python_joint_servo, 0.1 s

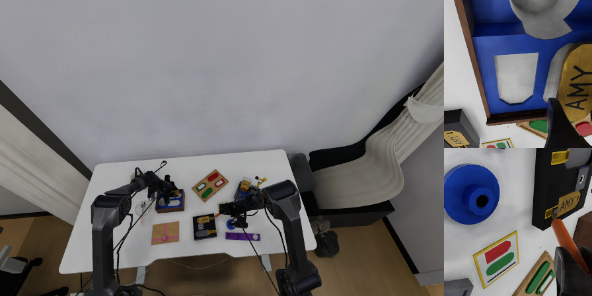R joints 14 130 -51 -79 -38 -81, 322 -80 88, 15 65 -75, -6 76 65, 12. L joints -7 140 -89 -32 37 -74, 453 159 74, 13 -36 -92, 99 3 12, 30. Camera -44 -66 1058, 61 -4 -79, -9 -100 -2
right.servo_j([0.241, 2.272, -0.892, -1.387, -0.655, -1.412])
right.gripper.move(0.012)
left.servo_j([-0.121, 2.437, -1.560, -0.560, 0.654, -1.294])
left.gripper.move(0.030)

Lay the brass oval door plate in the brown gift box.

right.gripper.move(0.000)
left.servo_j([-0.148, 2.516, -1.710, -0.393, 0.809, -1.470])
left.gripper.move(0.023)
